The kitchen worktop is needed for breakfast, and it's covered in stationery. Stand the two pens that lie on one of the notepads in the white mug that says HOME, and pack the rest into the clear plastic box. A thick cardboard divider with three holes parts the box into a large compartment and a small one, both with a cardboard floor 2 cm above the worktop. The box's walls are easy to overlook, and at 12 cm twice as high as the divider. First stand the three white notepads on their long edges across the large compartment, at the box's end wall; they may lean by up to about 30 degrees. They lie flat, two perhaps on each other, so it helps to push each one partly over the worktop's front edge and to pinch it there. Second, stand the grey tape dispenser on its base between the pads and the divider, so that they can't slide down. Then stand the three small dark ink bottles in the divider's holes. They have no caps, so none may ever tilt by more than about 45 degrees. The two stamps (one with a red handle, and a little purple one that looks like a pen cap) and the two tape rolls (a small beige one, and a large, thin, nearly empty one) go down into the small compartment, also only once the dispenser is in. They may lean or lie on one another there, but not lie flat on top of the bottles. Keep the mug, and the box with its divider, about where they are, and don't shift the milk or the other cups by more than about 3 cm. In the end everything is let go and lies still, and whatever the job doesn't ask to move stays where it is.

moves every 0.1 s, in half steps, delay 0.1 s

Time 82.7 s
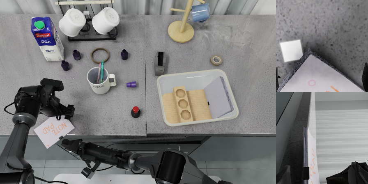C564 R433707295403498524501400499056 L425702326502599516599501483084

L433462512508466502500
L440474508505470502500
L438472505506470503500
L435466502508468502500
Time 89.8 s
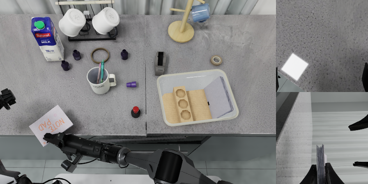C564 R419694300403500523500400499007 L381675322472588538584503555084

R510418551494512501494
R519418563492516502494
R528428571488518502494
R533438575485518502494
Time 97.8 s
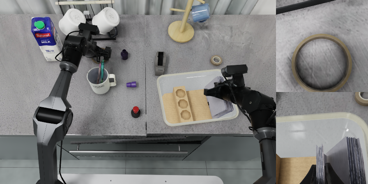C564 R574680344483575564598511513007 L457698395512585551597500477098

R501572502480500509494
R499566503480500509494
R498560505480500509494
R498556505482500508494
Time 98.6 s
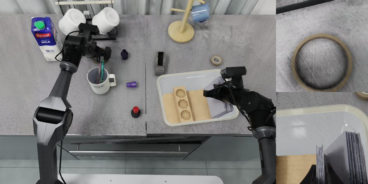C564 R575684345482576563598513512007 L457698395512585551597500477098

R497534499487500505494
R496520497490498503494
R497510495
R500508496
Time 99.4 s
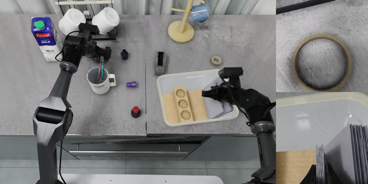C564 R574689345479579558598517512007 L457698395512585551597500477098

R502502499500500500514 L504518511
R502502499500500500506 L509536520503500501500
L511548524
L511548524
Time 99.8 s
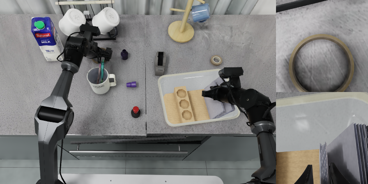C564 R574689345479579558598517512015 L458701396512585551597500477098

R506488494497500499500 L506546519
R515476489494498501500 L503542517498500501500
R519454489494498501500 L501524511
R521434493496500500500 L499506507
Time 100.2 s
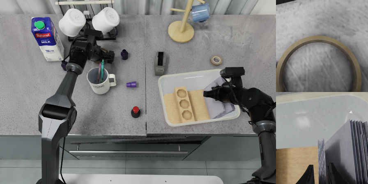C564 R576688344479581555598518512013 L459711399512585550597500477098

R505420513497502499507 L499494503503500501495
R490418531495504498507 L500494500501500502495
R481430536496506500505 L499494498501500502492
R467446548496506497513 L499494498500500500492
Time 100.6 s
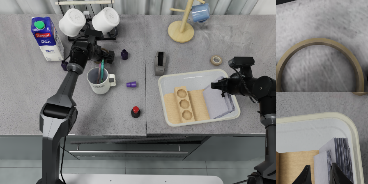C564 R578677346480583553598517510019 L460712400513585551597500477093

R460458559498508497513 L497496499500498500492
R455462571500510496507 L497496499500498500492
R466468554503508496500 L497496499500498500492
R458484549503508496510 L499496498500500500495
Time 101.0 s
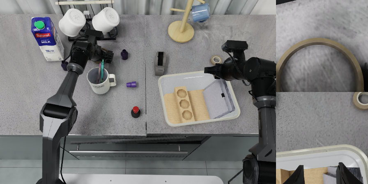C564 R573673356484585550599515505031 L460712400512585551597500477082

R449496549502508495510 L499496498
R443504557502510492505 L499496498
R453498542503508494500 L499496498
R453500538506508494507 L499496498500500500495
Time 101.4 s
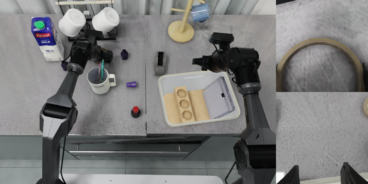C564 R566677365488588547599513500040 L460712400512585551597500477079

R448500538508508493507 L499496498500500500495
R443504546511510491500 L500498500500500500495
R453494535512508493500 L500498500501500502506
R449490536515506494509 L500488500
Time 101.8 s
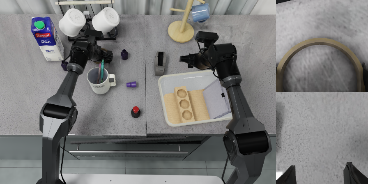C564 R558685371493590544599510496047 L459712400512585550597500477079

R442484539518506495509 L499480498
R433486544519508494505 L501472497
R446478535519506494500 L502472499
R441474530521504493511 L502468503505500497500
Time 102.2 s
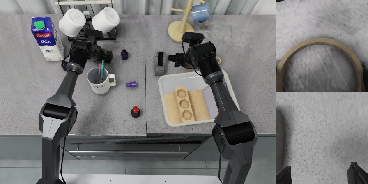C564 R549692376498590543599507492055 L459710399512586549597500477079

R439470530522504494511 L503466505508500498500
R438466532524504494506 L502466508508500498500
R442464528522502494500 L502466508506500499500
R462454519520502495500 L501474506
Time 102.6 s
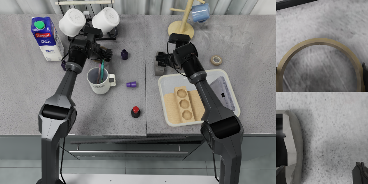C564 R539697380501589545599504489065 L459706399512585551597500477079

R470448512520500495509 L501484506
R476444511520500495509 L500494504
R477444508520500495505 L500496504
R477444508519500496500 L501498506
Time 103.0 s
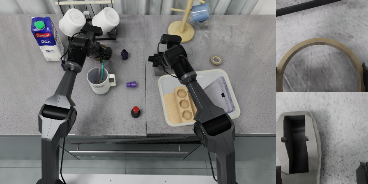C564 R533700382502588547599503489073 L459704399512585552597500477079

R481442506519500496500 L501498506
R483438507519498496500 L500498504
R485438506519498496500
R485438506519500496500
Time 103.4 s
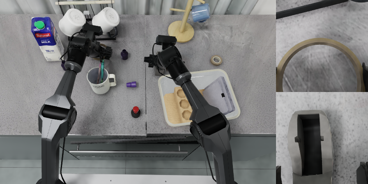C564 R529701382502588548599503490073 L460703400512584552597500477079

R489438504519500496500
R493436504519500496500
R497432504519500496500
R500430504518500499500
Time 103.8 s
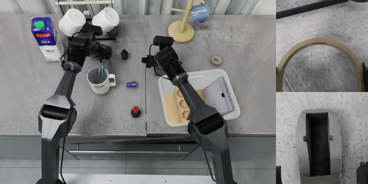C564 R527702382503588548599502490073 L460703400513584552597500477079

R502430503518500499500
R502430503517500497500
R502432503517500497500
R501438502515500498500
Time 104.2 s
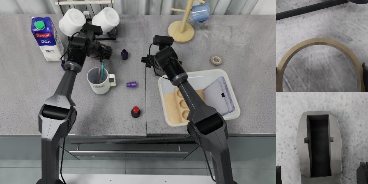C564 R527701383503587550599502490073 L460703400513584553597500477079

R502452499512500500500
R500472500507500501500
R500490500
hold
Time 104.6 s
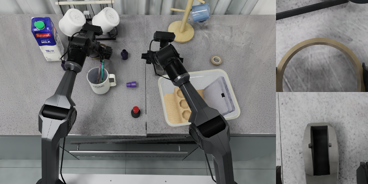C564 R527693383503584555599502490073 L460703400513584553597500477079

R501506502
R498506501
R499504503
R499502503
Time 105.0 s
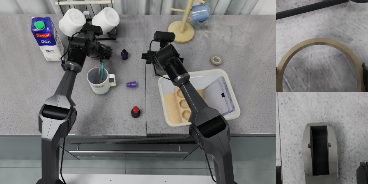C564 R527693383504584555599502490073 L460704400513584553597500477079

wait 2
R499520514503496501500 L502470492502500499500
R497536527504494500500 L503442485504500500500
R499546531503494501500 L503416477506500499500
R506548527 L505394472511502499500
R512546521 L507384471514502497500
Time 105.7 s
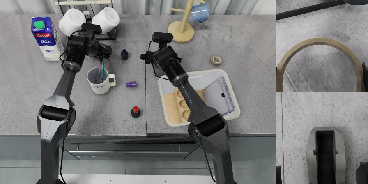C564 R526697385502582557600503493073 L459700399512584553597500477079

R511532515 L506412478510502497500
R510528513 L507420471508502498500
R509528511497500499500 L506422462508502498500
R510532513 L509412454510502497500
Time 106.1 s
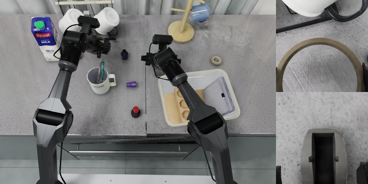C564 R527703388502583556600503493074 L460685395514581558597500476079

R509526509 L507428464508502498500
R507514508 L505438456
R507506505 L504448442
R506502503 L505444431502502499500
